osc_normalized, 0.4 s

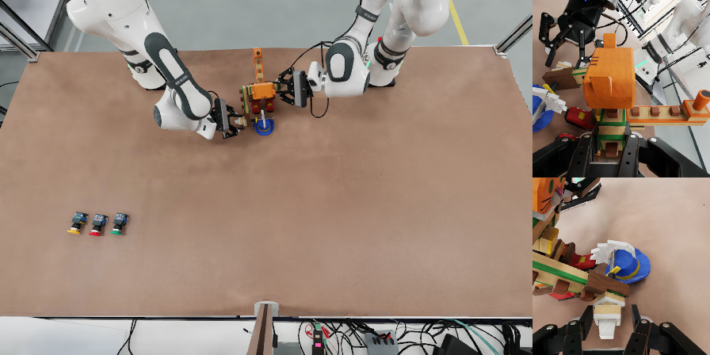R 262 -103 40, -34 69 -65, 93 14 -34, 53. L 167 40 144, -32 -85 -42, -66 -11 74, 32. Camera 826 28 928, -33 -2 -94, 0 100 -2

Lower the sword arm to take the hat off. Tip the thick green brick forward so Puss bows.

[0.056, -0.108, 0.102, 0.000, 0.000, 0.000, -0.18, -0.006, -0.013, 0.007, 0.005, -0.008, 0.011, -0.20]
